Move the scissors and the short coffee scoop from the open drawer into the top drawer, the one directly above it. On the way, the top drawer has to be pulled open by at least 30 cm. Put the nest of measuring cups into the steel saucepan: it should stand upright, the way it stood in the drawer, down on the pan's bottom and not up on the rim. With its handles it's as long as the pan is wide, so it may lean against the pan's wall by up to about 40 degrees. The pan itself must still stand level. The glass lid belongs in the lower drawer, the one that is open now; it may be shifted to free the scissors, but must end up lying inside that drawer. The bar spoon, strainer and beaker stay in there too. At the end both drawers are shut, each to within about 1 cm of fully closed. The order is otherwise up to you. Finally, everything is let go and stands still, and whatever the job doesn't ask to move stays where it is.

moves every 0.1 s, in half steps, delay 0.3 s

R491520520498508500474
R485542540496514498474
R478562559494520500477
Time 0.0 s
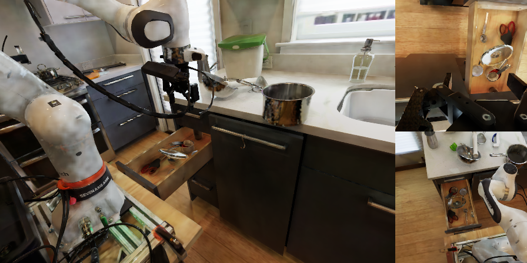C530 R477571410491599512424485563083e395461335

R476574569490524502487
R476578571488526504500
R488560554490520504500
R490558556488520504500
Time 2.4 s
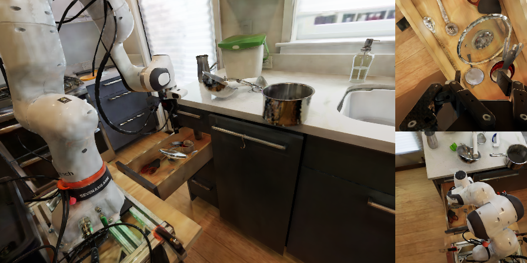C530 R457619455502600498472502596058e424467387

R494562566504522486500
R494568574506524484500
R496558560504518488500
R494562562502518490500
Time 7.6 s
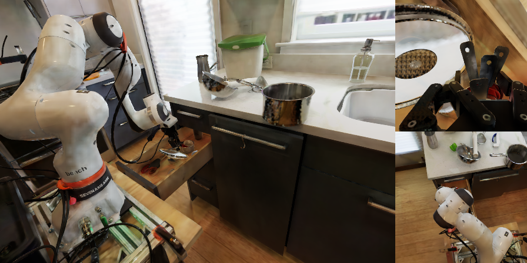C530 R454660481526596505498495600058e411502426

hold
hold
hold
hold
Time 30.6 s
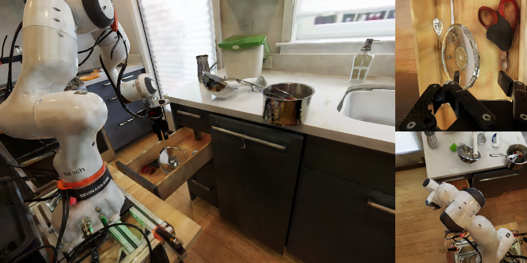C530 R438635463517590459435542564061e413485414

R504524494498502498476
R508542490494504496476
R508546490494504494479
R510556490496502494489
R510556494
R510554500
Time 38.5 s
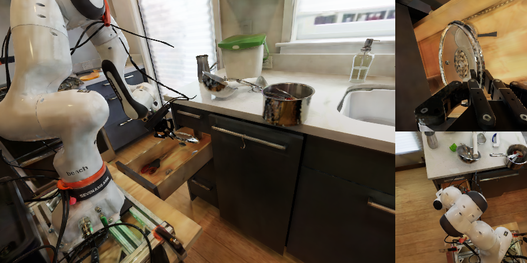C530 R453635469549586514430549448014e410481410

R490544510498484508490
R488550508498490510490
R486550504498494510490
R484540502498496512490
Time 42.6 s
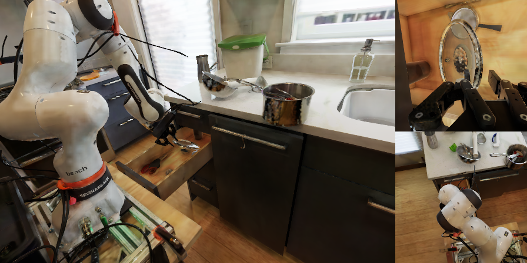C530 R448642470541589521436544438032e411486414

R461448397494548516500
R461464403491548518500
R461478409491548520500
R464494419491546524500
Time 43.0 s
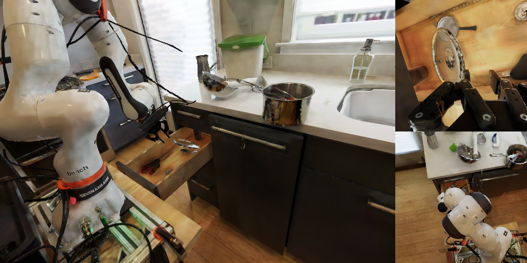C530 R440633459535593512418537457032e410475403

R468506425491546524500
R470522433493546526500
R468534441497546528500
R464552447501546528500
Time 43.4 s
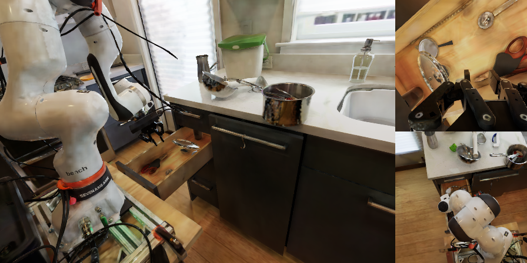C530 R435632451527596504407527476032e412471398

R465566453501544526500
R473560461499532518500
R473560467500530516500
R473556473500528512500
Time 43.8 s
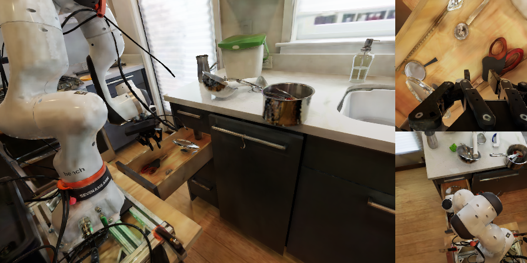C530 R430638444513599501401513501032e415473400

R475552475500528512500
R479546475498524510500
R483538477498520508500
R487532482498516506500
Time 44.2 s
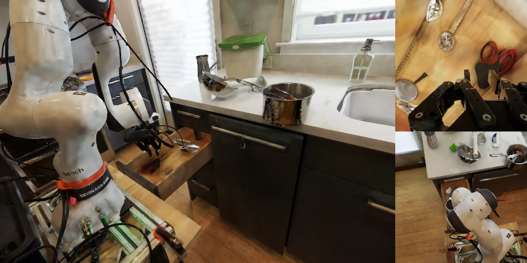C530 R427644442507600501401507513032e417477405

R489528484498516506500
R489526484498514506500
R490526484498514506500
R490528484496514506500
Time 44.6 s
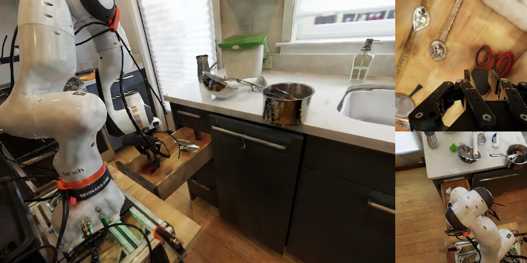C530 R425649441503600502402503521032e418481409

R490524484496512506500
R492518488496508504500
R496514492496506502500
R498510494
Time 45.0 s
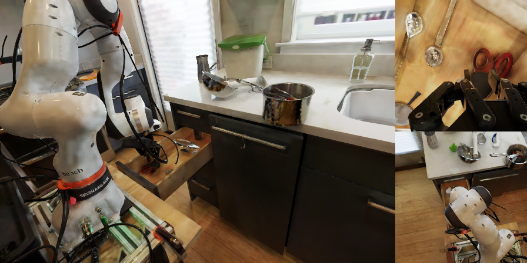C530 R424651439501600502403500526032e419483411

R498510496
R496510494
R498510494
R500508494
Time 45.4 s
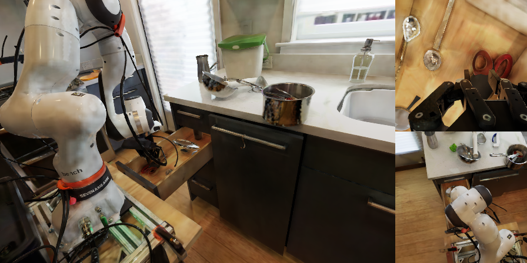C530 R423651439500600502404499527032e420484412

R502504496
R504502496
R504498498
R504498498
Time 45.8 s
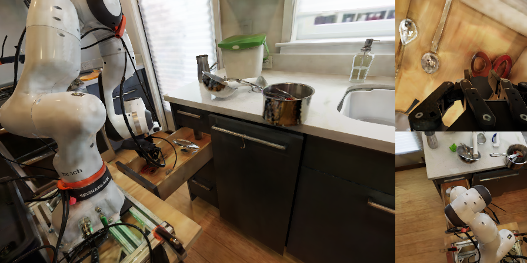C530 R423653439500600501404499529032e420484412

hold
hold
hold
hold
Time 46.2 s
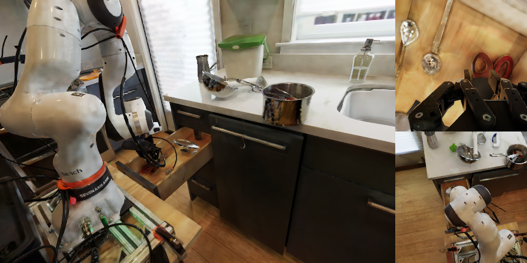C530 R423653438500600500404500529032e420485412

hold
hold
hold
hold
hold
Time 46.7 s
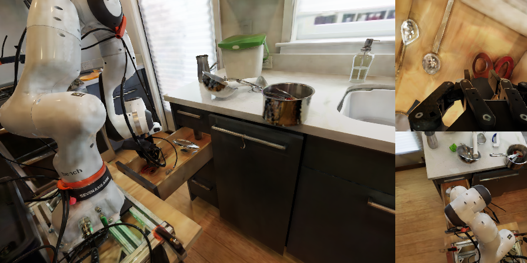C530 R423653438500600500404500528032e420485412

R500518500502500500486
R500536500502500500486
R500538500502500500489
R498550502
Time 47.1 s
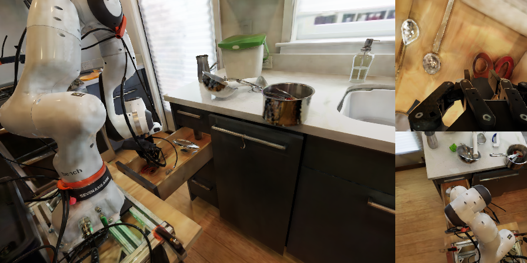C530 R423653438500600500404500528029e420485413

R498552504
R500552506
R500544506
R500540508
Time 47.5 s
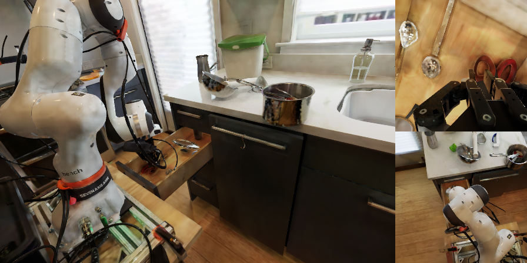C530 R423657438500600499404500529018e420489416

R502534508
R502532508
R502528506
R502528506
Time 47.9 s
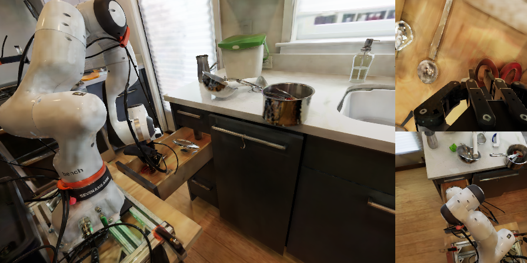C530 R423661438500600499404500529018e419493419

R500530506
R500528506
R500524506
R502518504
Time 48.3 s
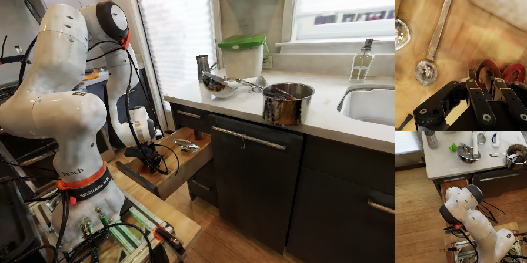C530 R423664438500600499404500529018e419495421

R502514504
R502512504
R500510504
R500508502
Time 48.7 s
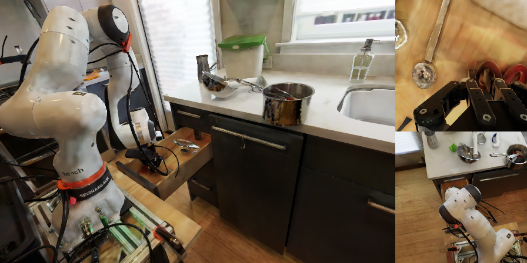C530 R423665438500600499404500529018e418497422

R500506502
hold
hold
hold
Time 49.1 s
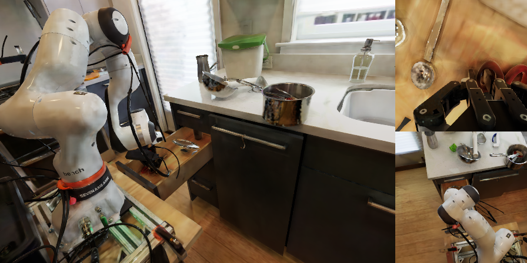C530 R423667438500600501404500528018e417499423

R498496500
R498496500
R498496500
R498496500
R498496500
R498496500
R498496500500500500483
R498496500500500500483
R498496500500500500487
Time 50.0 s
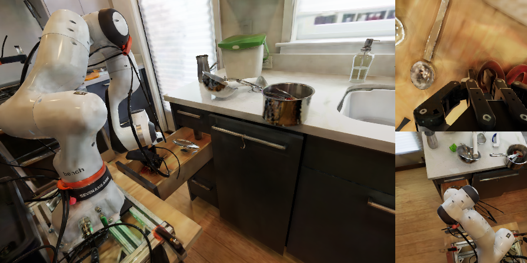C530 R423667438500600501404500528016e417499424

R498496498498500500490
R498496498498500500490
R498496498498500500490
hold
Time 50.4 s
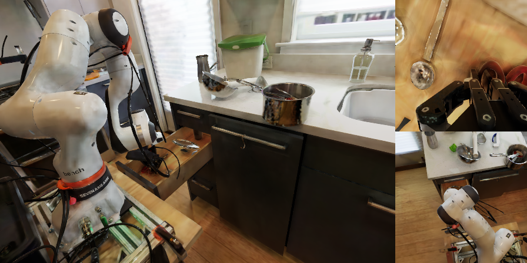C530 R423667439500600501404500528010e417499424

hold
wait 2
R506470490
R510444484
R513400482500502500490
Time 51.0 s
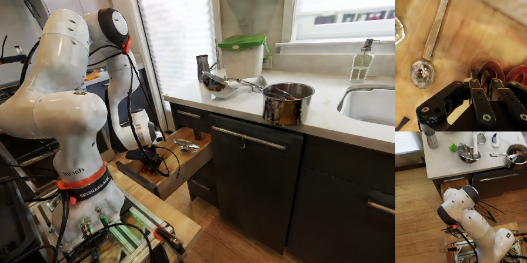C530 R423666439500600500404500528010e417497423

R515364482500504500490
R510338486498506496490
R508324490496506490490
R510320494494506486490
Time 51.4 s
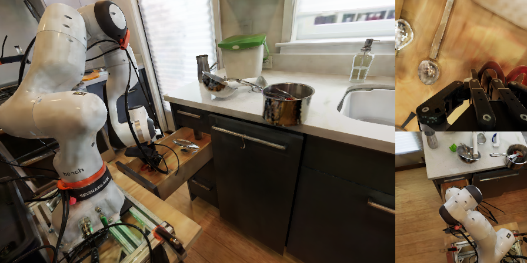C530 R424658437501600499405501530010e418489415

R508320496493506482490
R512326504491508482490
R516330512490506484490
R523338525490506488490
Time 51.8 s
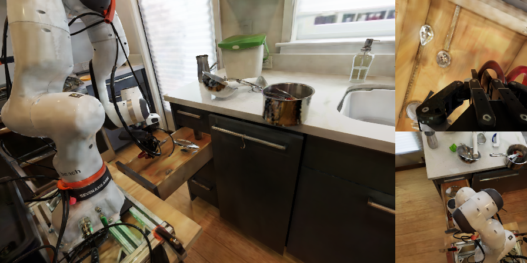C530 R426632438508599494407510535010e417469390

R529346537490506494490
R532352551492506502490
R532358563492506508490
R532362571496504516490
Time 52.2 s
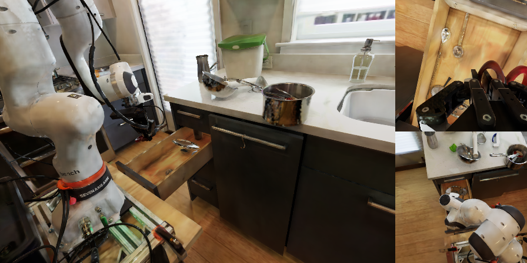C530 R430608440516598487411520540010e410460369

R534366577497504520490
R543378589501506526490
R553390602503506528490
R555422610507504526490
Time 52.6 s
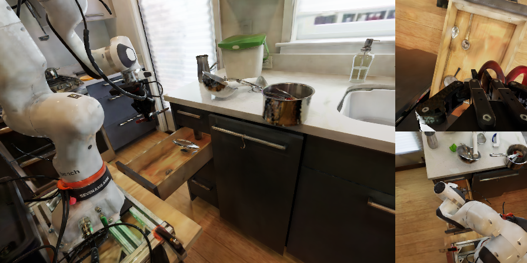C530 R435586447511598484412517545010e408458360

R557454614507504522490
R552480616507502518490
R537502593504500514490
R539516595504498510490
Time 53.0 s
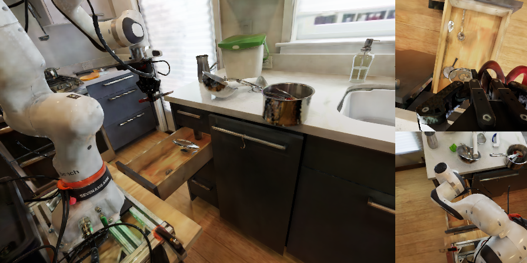C530 R442572457501599488414507550010e409458361

R543522599506498508490
R549522610508500506490
R543520595508498506491
R547524601510498502490
